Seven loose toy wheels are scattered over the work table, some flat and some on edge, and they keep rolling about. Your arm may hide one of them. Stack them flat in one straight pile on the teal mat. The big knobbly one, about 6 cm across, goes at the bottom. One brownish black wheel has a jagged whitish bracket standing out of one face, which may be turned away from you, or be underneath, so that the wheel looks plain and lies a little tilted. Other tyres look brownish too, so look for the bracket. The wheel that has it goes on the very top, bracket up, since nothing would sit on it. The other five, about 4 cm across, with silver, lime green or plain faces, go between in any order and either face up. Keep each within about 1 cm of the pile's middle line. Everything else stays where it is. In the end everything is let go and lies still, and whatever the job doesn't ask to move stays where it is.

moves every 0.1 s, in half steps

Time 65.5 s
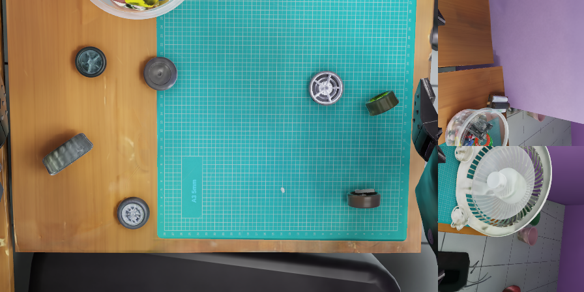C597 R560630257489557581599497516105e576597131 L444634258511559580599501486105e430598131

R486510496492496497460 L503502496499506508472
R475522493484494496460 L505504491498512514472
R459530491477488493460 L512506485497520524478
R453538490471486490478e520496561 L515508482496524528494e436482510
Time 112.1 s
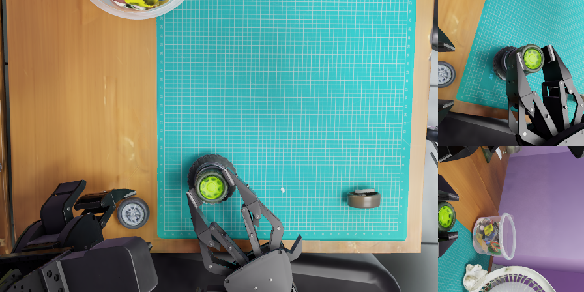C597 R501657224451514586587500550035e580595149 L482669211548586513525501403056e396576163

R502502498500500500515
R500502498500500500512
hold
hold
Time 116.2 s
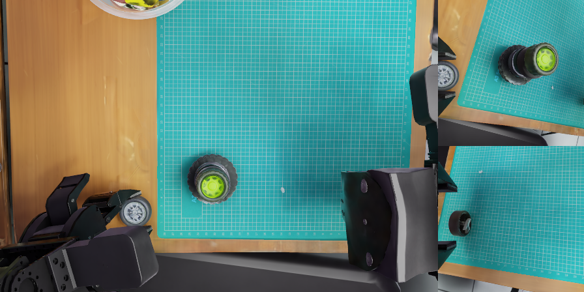C597 R546664217480597486598521506055e605570176 L482675211549586513525500403037e399578163

hold
hold
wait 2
L498482500
L498464500
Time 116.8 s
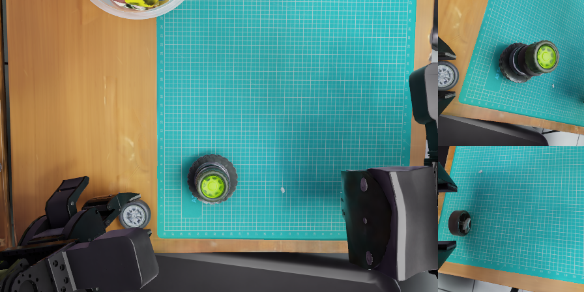C597 R546664217481597485598520506055e605570176 L481674210548587512525499403037e398578163

L513434510
L525414522
L544406532506502499490
L550412535
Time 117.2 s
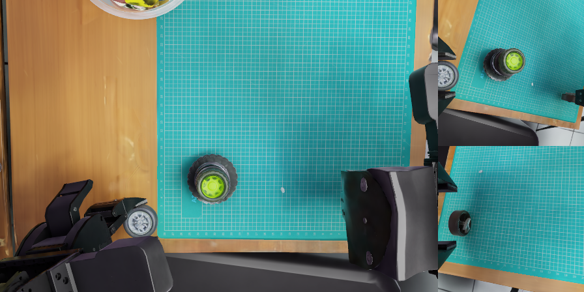C597 R546664217481597485598520506055e605570176 L486660212547588511525499403037e398576167

L565424539
L571434542
L556462536
L539486527
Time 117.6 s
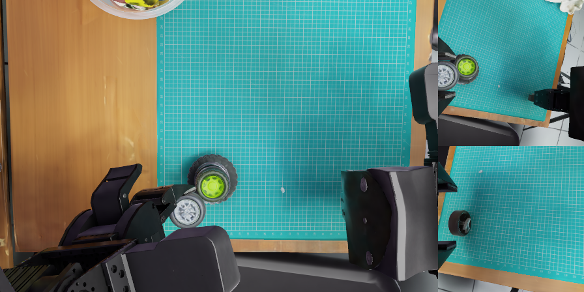C597 R546664217481597485598520506055e605570176 L498650217548587512524500403037e405578173

L521502521
L518502517
L514500516
L512500514
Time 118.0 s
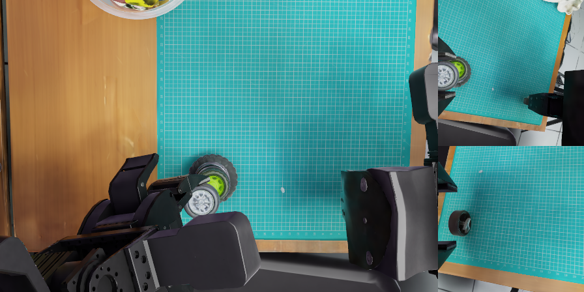C597 R546664217481597485598520506055e605570176 L502652220548587512525500403037e409580175

L512498514
L512498514
L512498514
L509498511e508506499
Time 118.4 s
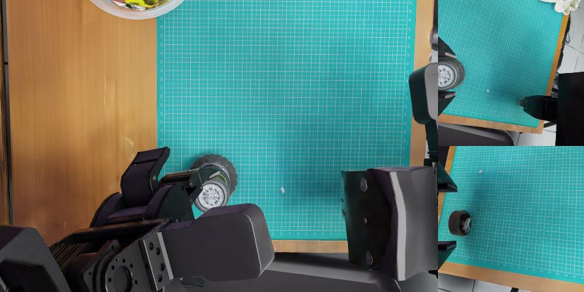C597 R546664217481597485598520506055e605570176 L504652221548587512525500403037e411580176

L503496508
L501496504
L501496504
L501496504
L501496504
L501496504
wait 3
L500504502
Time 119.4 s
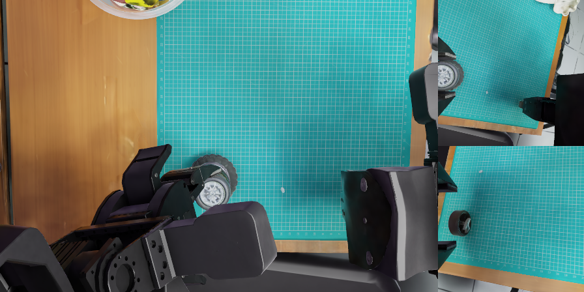C597 R546664217481597485598520506055e605570176 L504652222548587513525501403037e412581176

L500512502
L500516502
L500516498
L501510496498500500516
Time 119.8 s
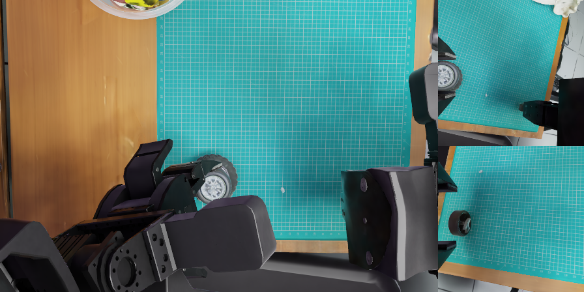C597 R546664217481597485598520506055e605570176 L504654223548587514525501403038e412581176

L499506496498500500516
L501504496498500500513
L498504498
L499504496
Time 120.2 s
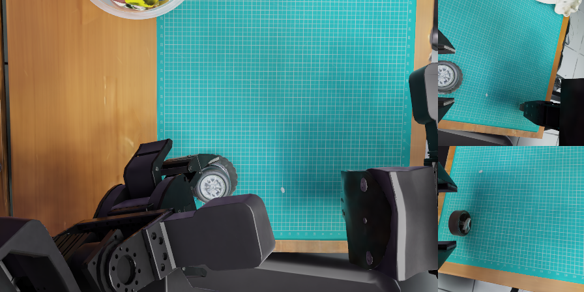C597 R546664217481597485598520506055e605570176 L504654223548587513525501403052e412581176

L501502496
hold
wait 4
R500520500 L496484499
R500538500500498500500 L492466499
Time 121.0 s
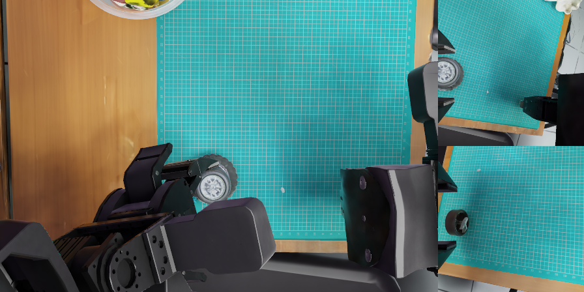C597 R546665217480597486598521506055e604570177 L504654222548587512525500403052e412581176

R501542496 L473462521
R501536496 L452468544
R500524498 L454480544
R501518496 L456486545
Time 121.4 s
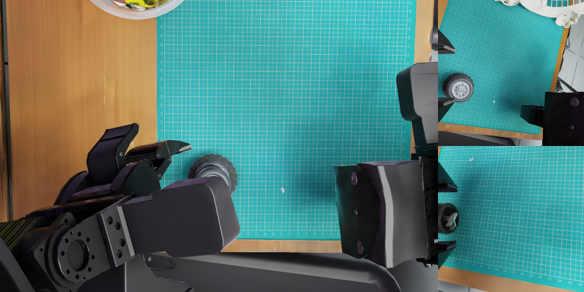C597 R546672217481597485598520507055e601573178 L497648227549587512525499403052e407576177

R500516498 L449488548
R500514498 L449492548
R500510498 L452494546
R500506498 L454494542
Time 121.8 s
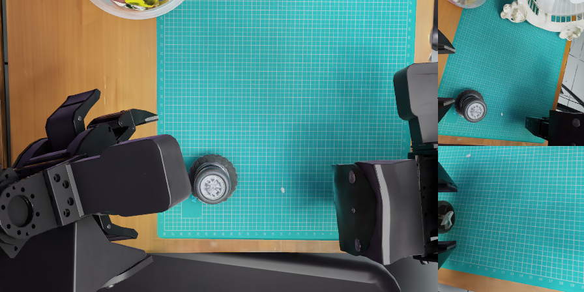C597 R546674217481597485598520507055e600573178 L490647234549586512524499403052e403573178

R500506498 L450496546
R500504498 L470496528
R500504498500500500469 L477498521
R500502498500500502469 L477498521
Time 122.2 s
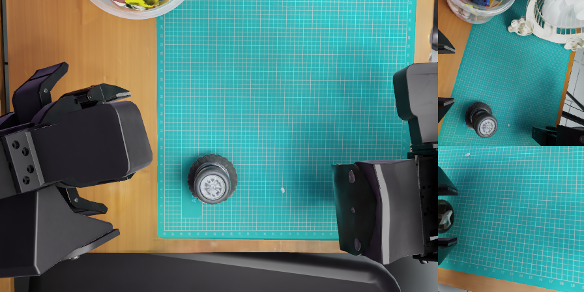C597 R547674217481597485598520507048e600573178 L483646239549586512525499403052e401570179

R500502498500500500477 L473498525
R502502498500500500487 L477498521
R500502500500500500487 L482498516
R500502500500500500487 L484498514
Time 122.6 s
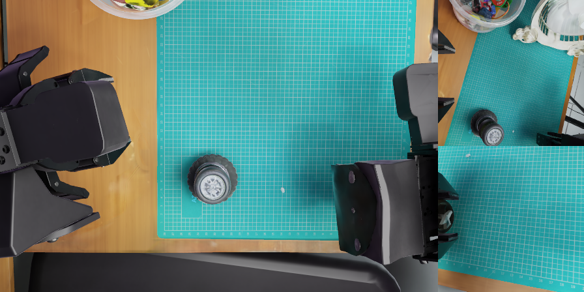C597 R546675217480597485598521507038e600573178 L479646243549587512525500403052e400569179

L484498514
L486496514
L484496516
L489498511
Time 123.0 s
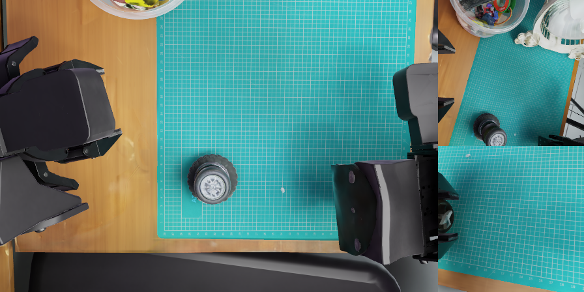C597 R546675217480597485598521507038e600573178 L477646245549587512525500403052e399568180

L493498507
L497498504
L497498504
L497498504
L497498504
L497498504
hold
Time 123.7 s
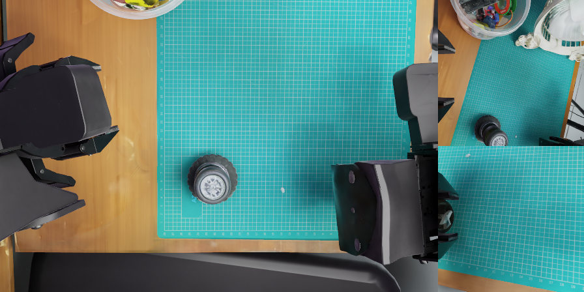C597 R546675217480597485598521507038e600573178 L476646245548587513525500403052e399568180

hold
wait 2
R500482500
R500464500
R494452503516500502490
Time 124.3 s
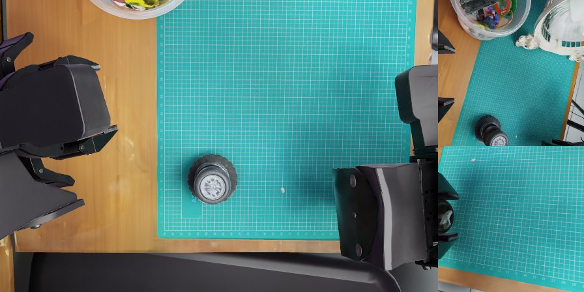C597 R546671217481597487598520507038e602572176 L476646246548587513525500403052e399568180

R491452509534500502490
R480454501540500505490
R470456496538498505490
R464460497538498505490
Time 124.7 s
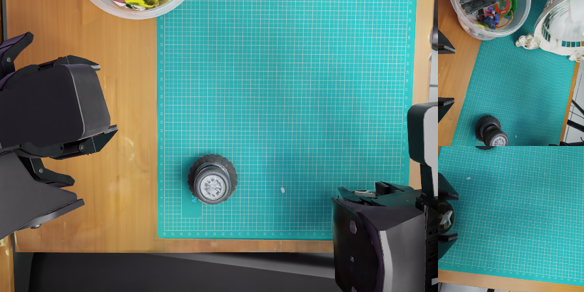C597 R543662219480597514597519512038e612570166 L476646246548587513525500403052e399568180

R460464499538500505490
R458468496538500503490
R456470496538500503490
R454474494538498505490
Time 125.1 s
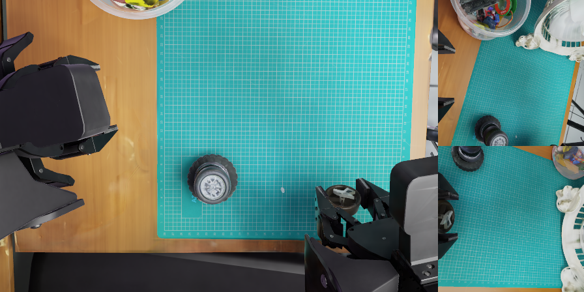C597 R536656221479590538597516516038e614571159 L476646246548587513525500403052e399568180

R454478494538498505490
R452480494536500505490e483532457
R448482493536500505490e475538458
R448484495536500505490
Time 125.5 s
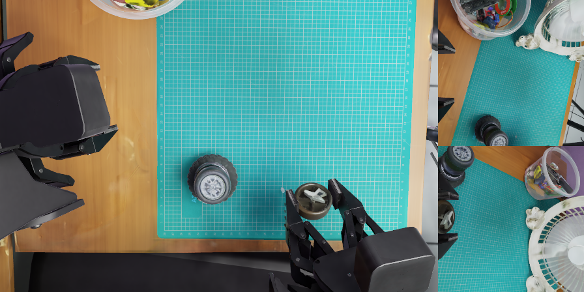C597 R526650223477572565597512521038e611577151 L476646246548587513525500403052e399568180

R450488497536500503490
R450494497536500503490
R450496497536500505490
R452498498536500503490
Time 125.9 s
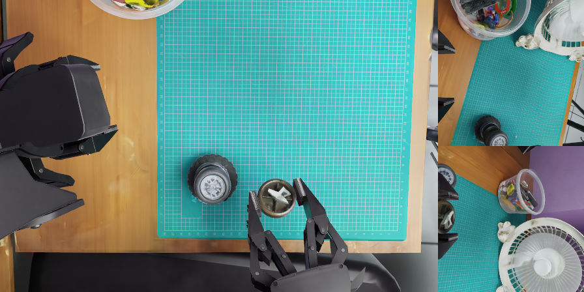C597 R517647224476551583597508524038e603585146 L476646246548587513525500403052e399568180

R452500498536500503490
R454502500534500502490
R462506499528500502490
R472506500522502501490
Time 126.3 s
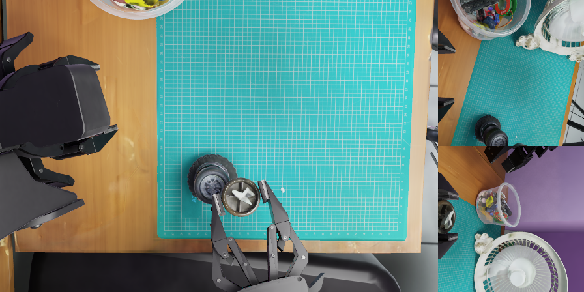C597 R509646224475530592597504525038e592591144 L476646246548587513525500403052e399568180

R484506500512502500490
R486506502510500499490
R485502504512500500490
R484502502512500502490e469512490
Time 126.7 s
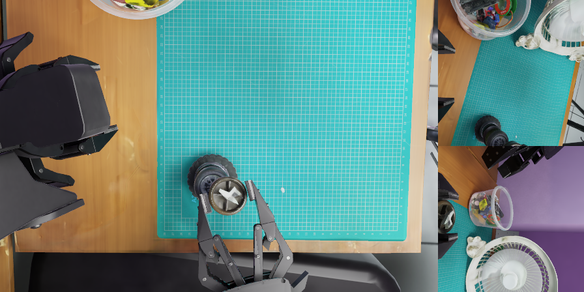C597 R505647224475522594597502525038e586594143 L476646246548587513525500403052e399568180

R486502502512500502490e469512492
R488504502512500502490
R487504504512500500490
R491502505508500499490
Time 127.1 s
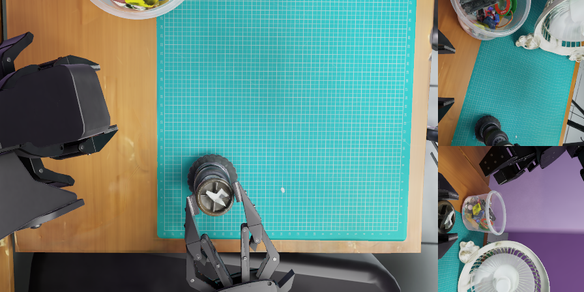C597 R503647224475514596597500525038e581596142 L476646246548587513525500403052e399568180

R497500506
R501498506
R499498504
R499498504
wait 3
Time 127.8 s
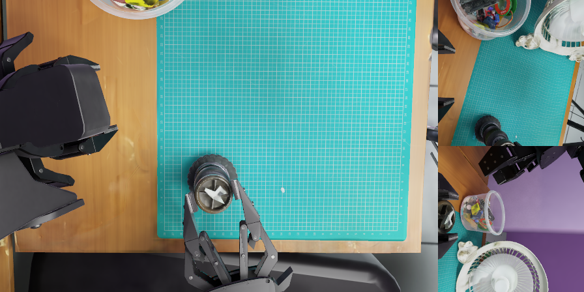C597 R502647225475513596597500525038e580596143 L476646246548587513525500403052e399568180

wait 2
R500506500
R500512500
R500516500
R498516500
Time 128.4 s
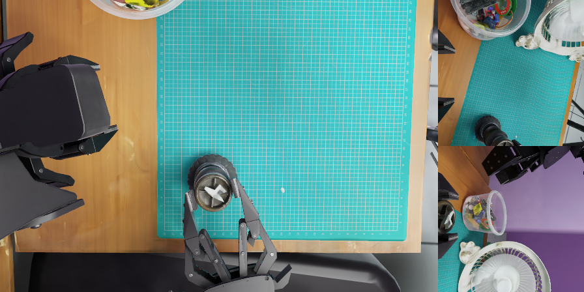C597 R502650225475513596597500525038e578597143 L476646246548587513525500403052e399568180

R498510500
R500504500498500500514
R500502500498500500514
R502500500500500500512
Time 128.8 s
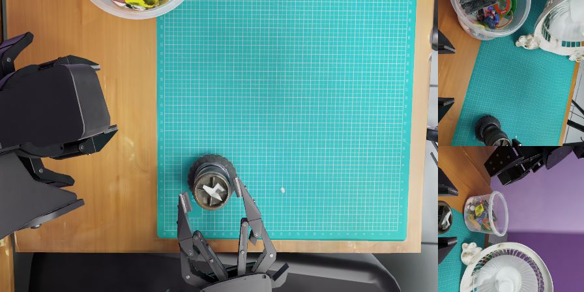C597 R502650225475513596597500525047e577597143 L476646246548587513525500403052e399568180

hold
hold
hold
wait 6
R505486474
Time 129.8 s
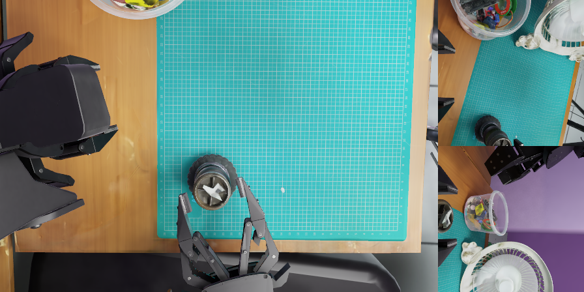C597 R502650225475513596597500525051e577597143 L476646246548587513525500403052e399568180

R513474449
R534456438
R554442443
R554454461
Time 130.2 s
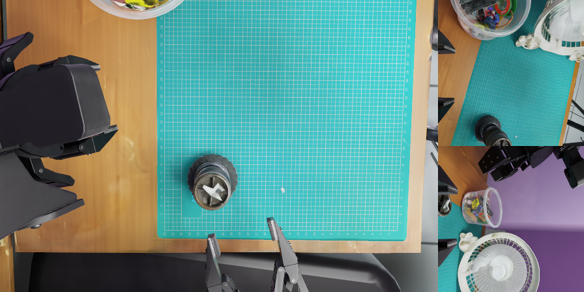C597 R509642216475513596597499525051e590593138 L476646246548587513525500403052e399568180

R536476472
R523488479
R520492485
R516494486
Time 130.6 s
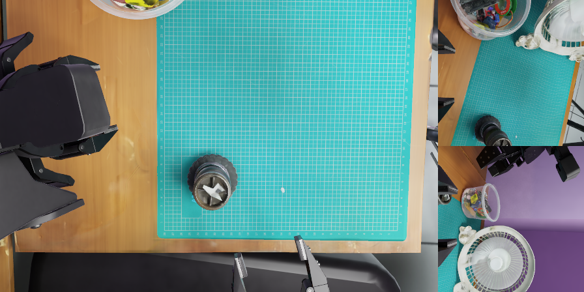C597 R516638212475513596597500525051e597589136 L476646246548587513525500403052e399568180

R514494488
R511494489
R510494489e508494485
R511496489e508494485
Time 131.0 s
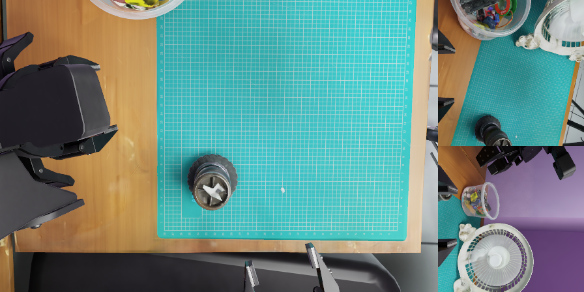C597 R518637210475513596597500525051e599588134 L476646246548587513525500403052e399568180

R511498491
R507498495
hold
hold
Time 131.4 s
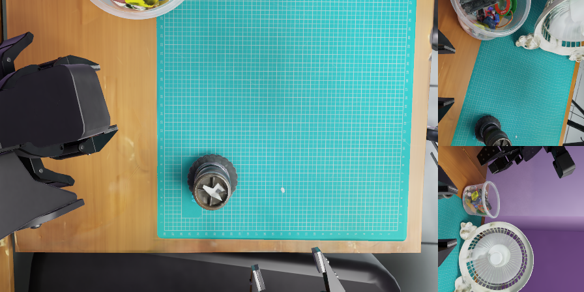C597 R520637210475513596597500525051e600587133 L476646246548587513525500403052e399568180

hold
hold
hold
hold
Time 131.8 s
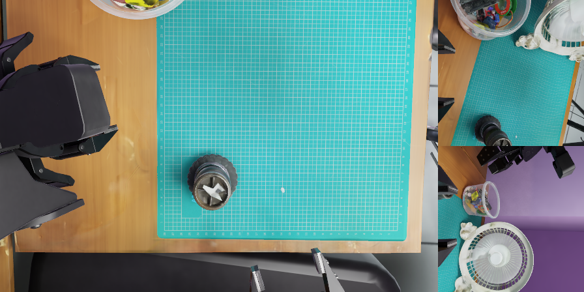C597 R520637210475513596597500525051e600587133 L476646246548587513525500403052e399568180

hold
hold
hold
hold
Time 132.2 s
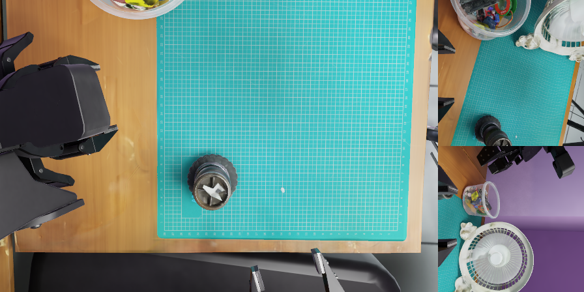C597 R519637210475513596597500525051e600587133 L476646246548587513525500403052e399568180

hold
hold
hold
hold
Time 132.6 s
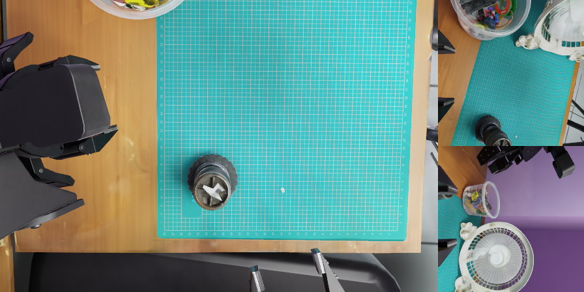C597 R520637210475513596597500525051e600587133 L476646246548587513525500403052e399568180

done
